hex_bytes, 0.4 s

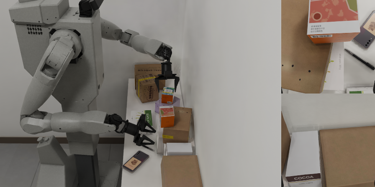R 62 1148 1286, 93 36 -10, -11 1 -99, 89. L 148 1048 1563, 2 81 -58, -100 0 -3, 89. Camera 1421, 0 56 83, 100 0 0

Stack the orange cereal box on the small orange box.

80080080080080080002B92D85E94F8248B47BF000
